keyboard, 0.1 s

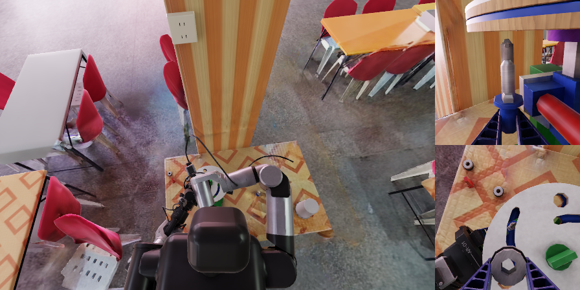R -129 1000 317, -24 87 43, 90 2 44, 32. L -146 1169 354, 49 -16 86, 87 1 -50, 16. Camera 1314, -2 88 48, 100 2 0

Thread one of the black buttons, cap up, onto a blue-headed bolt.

R> f1 w1 x32 L> x16
